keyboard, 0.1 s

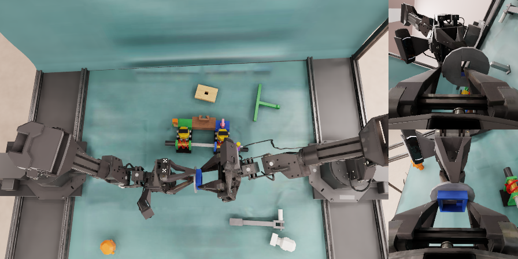R 9 904 115, -88 45 -12, 3 32 95, 45. L -18 891 120, 100 -10 0, 9 95 -31, 39. Camera 1039, -1 96 28, 100 1 0

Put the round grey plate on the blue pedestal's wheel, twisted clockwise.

R> x22 L> a9 f1 x1
